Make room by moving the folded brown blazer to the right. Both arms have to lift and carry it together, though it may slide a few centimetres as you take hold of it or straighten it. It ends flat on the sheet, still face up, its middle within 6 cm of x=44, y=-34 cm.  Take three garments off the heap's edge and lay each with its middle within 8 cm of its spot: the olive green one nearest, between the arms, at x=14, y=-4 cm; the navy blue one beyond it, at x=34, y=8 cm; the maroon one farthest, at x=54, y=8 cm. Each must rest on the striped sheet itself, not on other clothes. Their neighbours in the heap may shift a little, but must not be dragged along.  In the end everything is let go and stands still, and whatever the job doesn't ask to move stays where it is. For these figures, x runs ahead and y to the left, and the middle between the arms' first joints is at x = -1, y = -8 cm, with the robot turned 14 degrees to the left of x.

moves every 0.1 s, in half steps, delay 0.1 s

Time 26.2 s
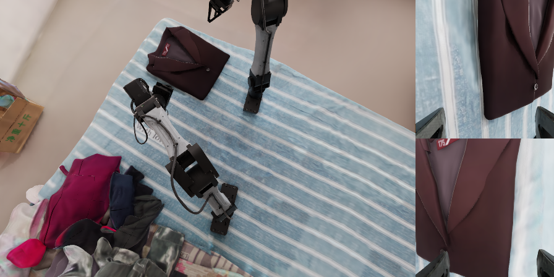C578 R506682428448583479542546578069 L458688336515576563544438565071

R526482481501506492500 L513518309444572533509
R516492484499504494500 L508510300444574537505
R512494486 L505504294444576539507
R510494487 L507506290442578537500
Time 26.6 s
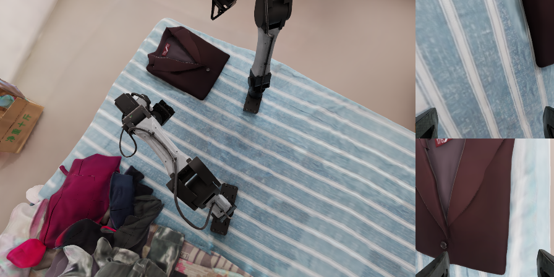C578 R509679427450585482544543579069 L457686311515590541572461558083

R508492487 L507510290440578535506
R508492487 L503512292438578536500
R507492489 L499510293438578536507
R505492493 L494506297436578536505
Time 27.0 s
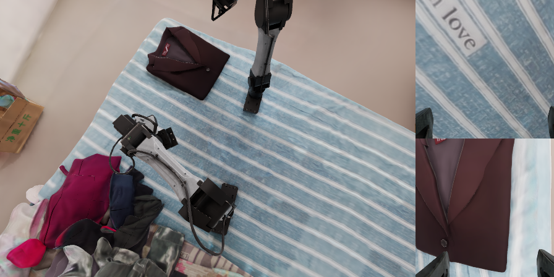C578 R510679425450585482545543578069 L458685282504599515593491536090

R502496496 L487506306440576535506
L482510317442574535500
L472520320454566534500
L461528325464560535500
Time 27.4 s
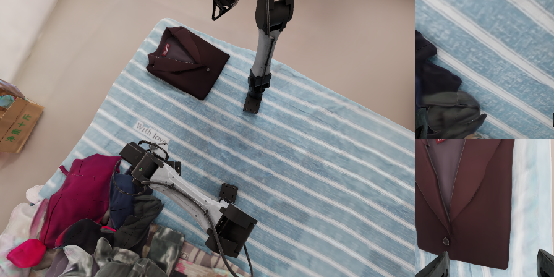C578 R511678425451585483546543578069 L458685253486599492599515504097

L453532347472552532500
L448534373477552529500
L454526419482546520500
L459520446486538514500
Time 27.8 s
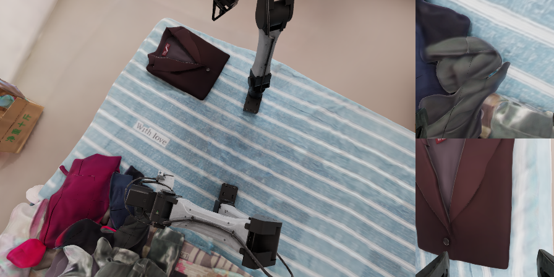C578 R511678425451585482546543578069 L455689229470594486595528486097

L472512481491530507500
L484512498496522502500
L494512501498512498500
L498514500500508496500
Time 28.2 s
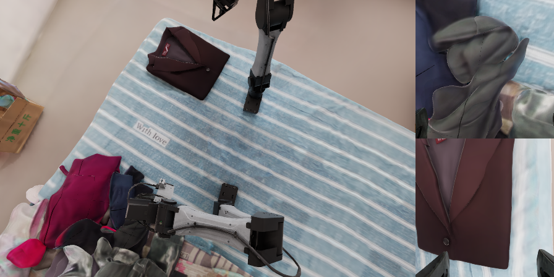C578 R511678425451585482546543578069 L450690222461591485589534471097

L502516500499504494500
L504516500499502494500
L506516499499502494500
L504514500
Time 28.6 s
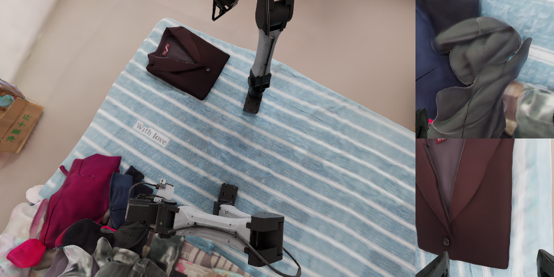C578 R511678425451585482546543578069 L450690222460591486589534469097

L502510500
L500504500
hold
hold
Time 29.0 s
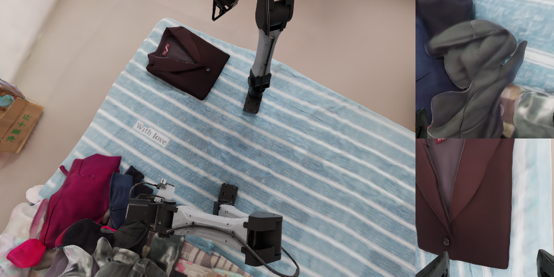C578 R511678425451585482546543578069 L450692222462591486589532468097

hold
L498510498
L496522497
L491550493
L485568492
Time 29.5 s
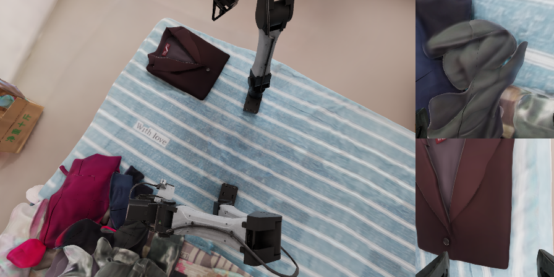C578 R511678425451585482546543578069 L450694222462592486589532469097

L477570493
L467558494
L459546495501502510500
L457542495501502510500
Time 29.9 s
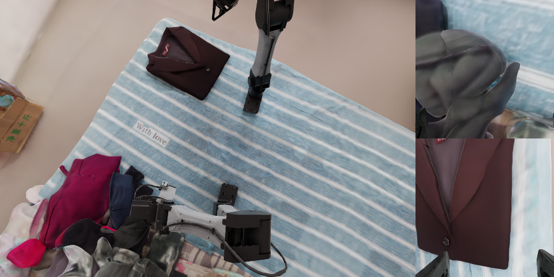C578 R511678425451585483546543578069 L449706220466593485591528469097

L463538496501502510500
L468532498501502508500
L476516499501500508500
L484506500
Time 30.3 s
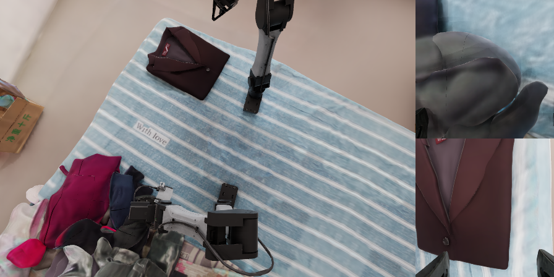C578 R511678425451585483546543578069 L445713219464592486590531469097

L496504498500500502460
L502504498498500500460
L508508497498500496460
L513514492497498492460
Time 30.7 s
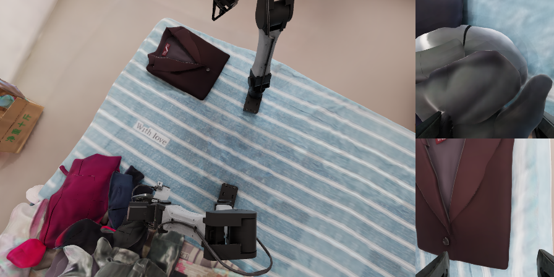C578 R511678425451585483546543578069 L442712220459590488588536468063

L513512494497498492460
L513512494497498494460
L511510495497498494460
L512498497
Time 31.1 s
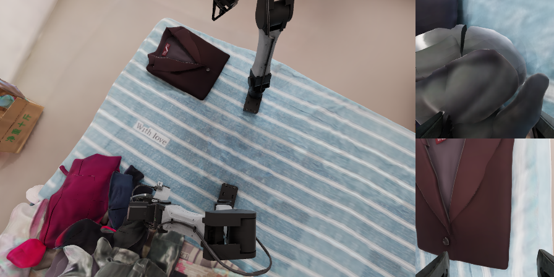C578 R511678425451585483546543578069 L442712220459591488588535468061

L516486498
L523462503
L529438509
L534418514
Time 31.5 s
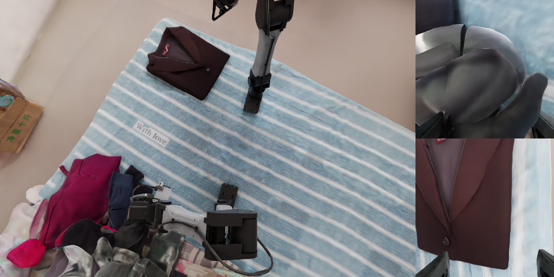C578 R511678425451585483546543578069 L444711220461591488589533468061

L526402515
L529388521501494506490
L537380526500492504490
L546366531501490506490
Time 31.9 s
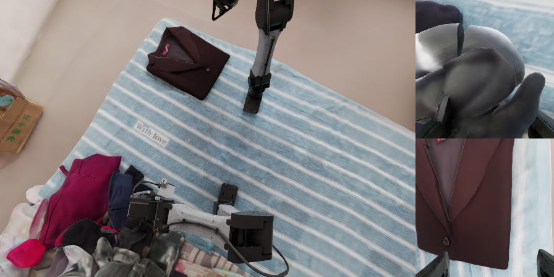C578 R511678425451585483546543578069 L449700224463592488589531465058

L552356534501490506490
L552360530501488508490
L548368526501488508490
L532392516501490510490
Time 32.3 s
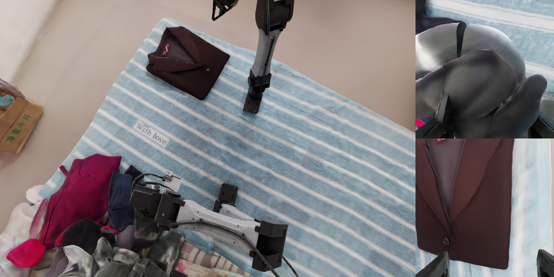C578 R511678425451585483546543578069 L458684230467593487590527465058

L519410510502490514490
L506432501502492516490
L498444498502494518490
L490450501504496520490
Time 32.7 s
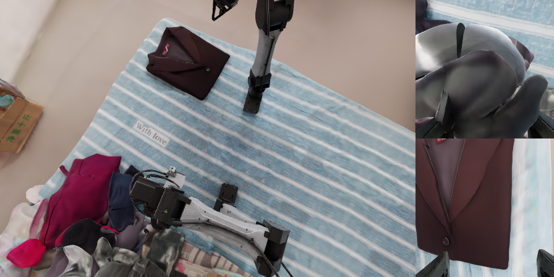C578 R511678425451585483546543578069 L462677232470594485591523467058

L484450502505496522490
L482448504505498524490
L480448504505498524490
L482454504505498522490
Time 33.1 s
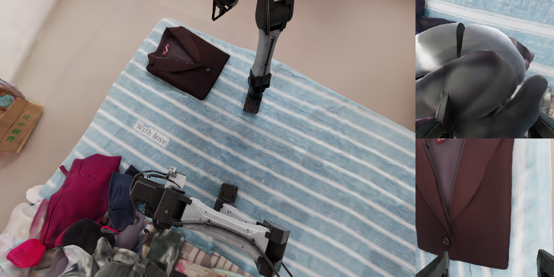C578 R511678425451585483546543578069 L463676231470594484592524468058

L483468506504498516490
L489486505503500510490
L491498505
L492500503
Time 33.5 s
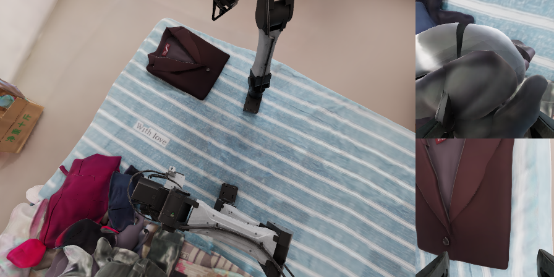C578 R511678425451585483546543578069 L462671231464592485590531469058

L492500503
L494502503
L498502502
hold
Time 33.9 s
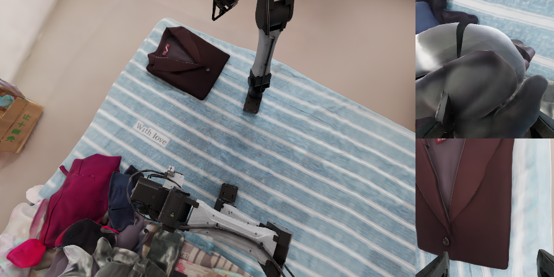C578 R511678425450585483546543578069 L461670232462591486589533469058

L502504500
L502506500
L502506502
L504506502
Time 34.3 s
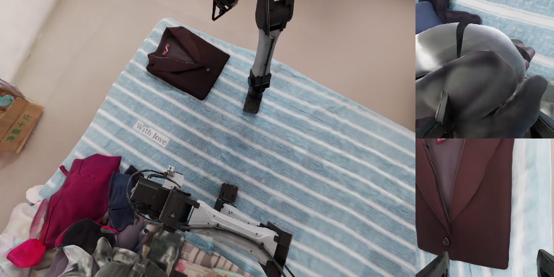C578 R511678425450585483546543578069 L460670232461591486589534469058

L504506502
L504506500
L504504500
L502502500
hold
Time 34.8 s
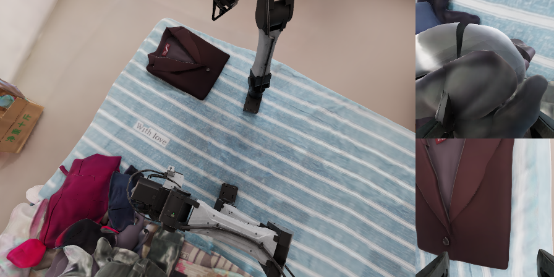C578 R511678425450585483546543578069 L460671232461591486589533469058

hold
L511502511
L519502522
L542502547
L560500565498494498490
L585500588498490498490
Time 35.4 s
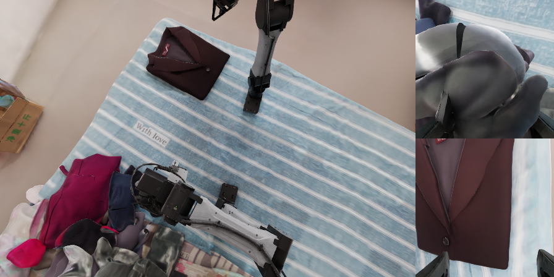C578 R511678425450585483546543578069 L464671239461592489587533464058

L598500597498482500490
L601506601496476502490
L595506599497470506490
L581514591499470510490
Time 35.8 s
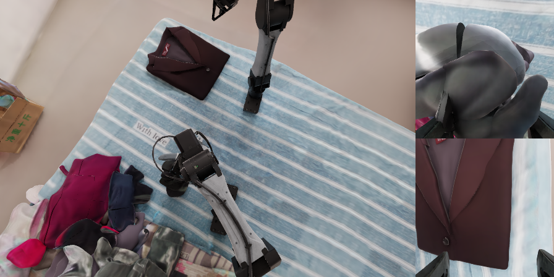C578 R511678425450585483546543578069 L482674260464593492585529456058

L575520584499476510490
L568530578499482512490
L566536581499488510490
L565544587499494510490
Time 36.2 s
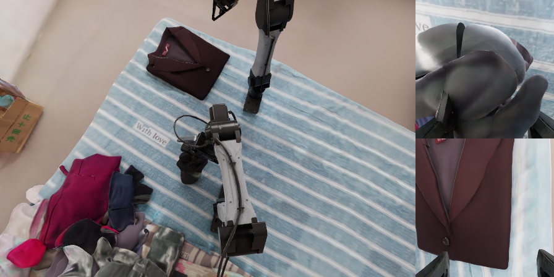C578 R511678425450585483546543578069 L497680277464593491586529458058

L566548593501498510490
L563552589501500510490
L561554585501500508490
L547548569501498508490
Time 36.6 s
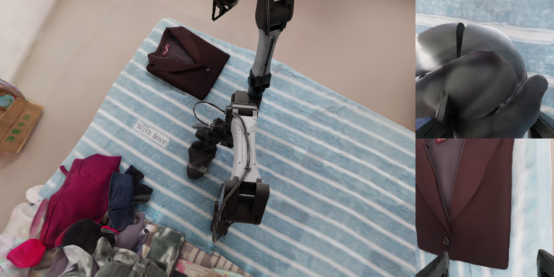C578 R511678425450585483546543578069 L509690292462592492584530454058

L535544554501496506490
L525546537499494506490
L524552529495494507490
L523558525495494507490
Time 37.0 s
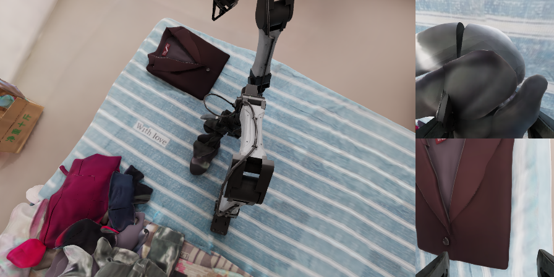C578 R511678425450585483546543578069 L517698303462592495583532454058

L523562523493494507490
L518556516493494505490
L514550512493494505490
L507532505495496505528
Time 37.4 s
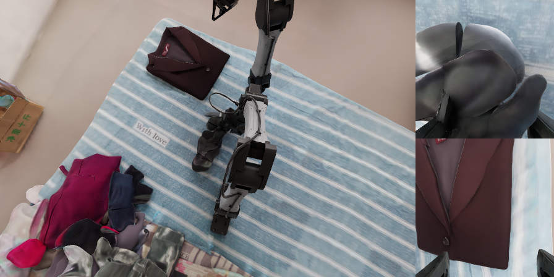C578 R511678425450585483546543578069 L521707308461592494583533454058

L504518502497496504528
L504510498497496504523
L499508492493496505500
L496508486491496505500
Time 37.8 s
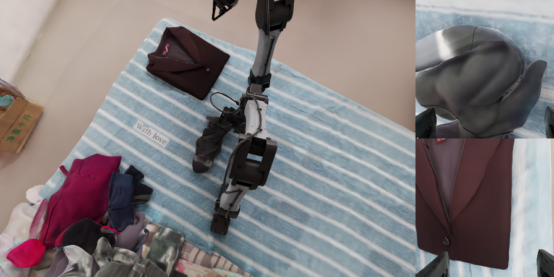C578 R511678425450585483546543578069 L522710310461592496583533456084

L494508485489496505500
L494510483489496505500
L494508481489498505500
L494504483491498505500
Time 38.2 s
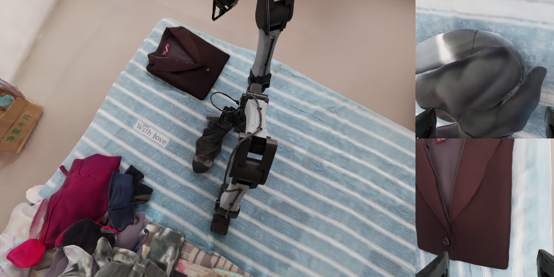C578 R511678425450585483546543578069 L522710310461592495584533456084

L494500487493500505500
L495498493
L498500496
hold
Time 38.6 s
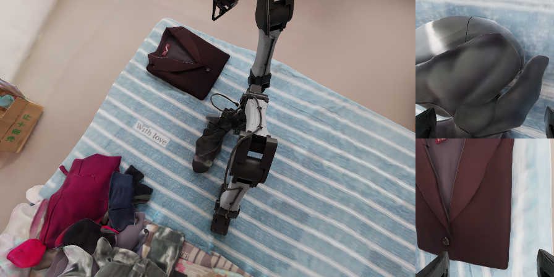C578 R511678425450585483546543578069 L522711308459591491583533456084

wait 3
L500486500
L498472500
L498432496
L495396491
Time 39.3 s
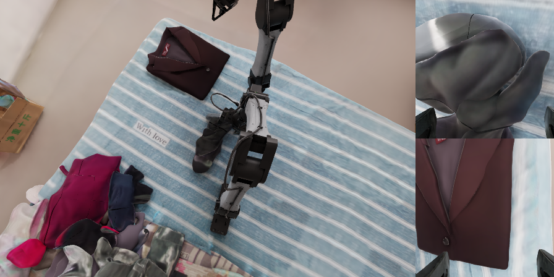C578 R511678425450585483546543578069 L522709308458591491583533455084

L469370478504498498500
L445354462505496495500
L398378438507486491505
L360410424507476487505
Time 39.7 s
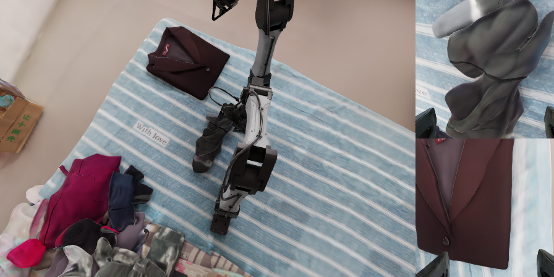C578 R511678425450585483546543578069 L518693307460591493584534458085

L340450413506472483506
L344478410504476481500
L353490419508482479505
L357492433513484478500
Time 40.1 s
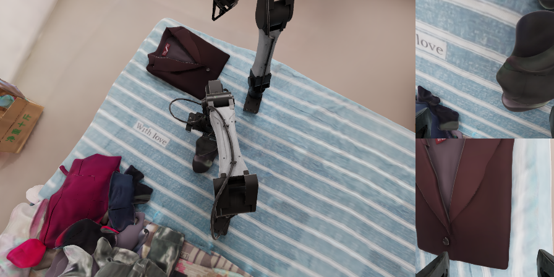C578 R511678425450585483546543578069 L490683293466593487593530478092

L357490437518486480505
L359490436520486481500
L361490436520490485500
L358486439523494491500
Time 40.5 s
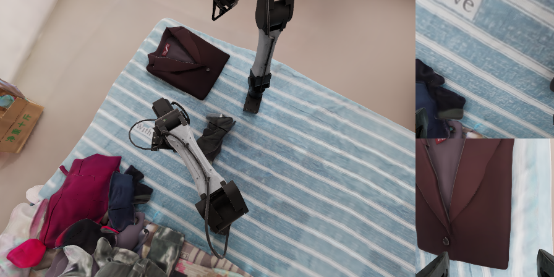C578 R511678425450585483546543578069 L464683277477596484597522497097

L354488441522496497500
L351498437520496500500
L351500433518496500500
L349498432520496502500
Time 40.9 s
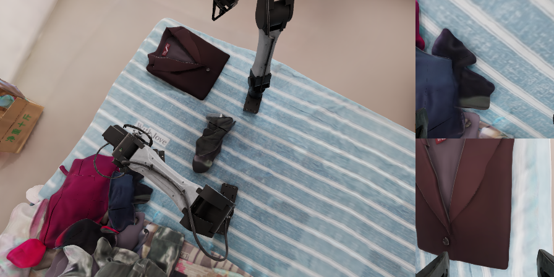C578 R511678425450585483546543578069 L440682262482597487597519511097

L362496440519496504500
L379496448519498506500
L416496470517502504500
L442496485514504502500
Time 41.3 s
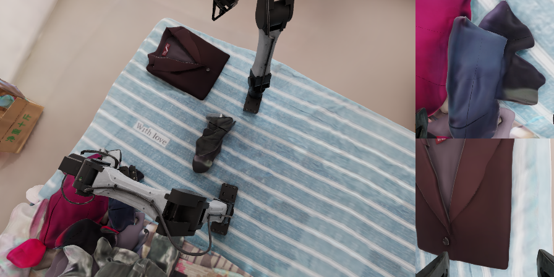C578 R511678425450585483546543578069 L418682249482598489596520521097

L472496501512508501500
L487496510510508501500
L495498511510508499500
L495496511510506501500
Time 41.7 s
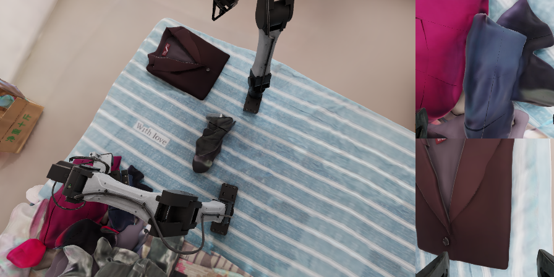C578 R511678425450585483546543578069 L413682247482598491596520521097

L493496511510506501500
L493496509508504503500
L493496507508504503500
L493496505506502503500
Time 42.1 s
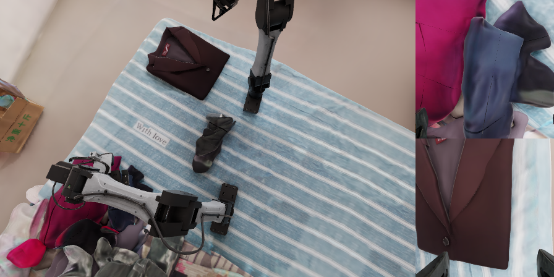C578 R511678425450585483546543578069 L413682247483598493596518519097

L493496505
L494496503
L496496502
hold
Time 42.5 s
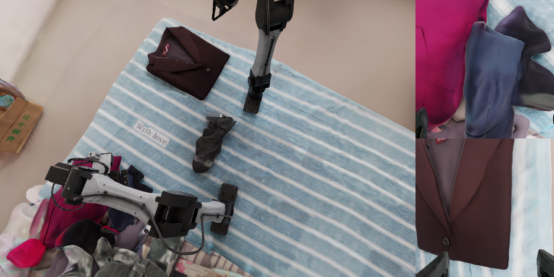C578 R511678425450585483546543578069 L412682248482598496596519519097

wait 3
L502504486
L505508473496500500500
L511524440492500501500
L517534411490500501500
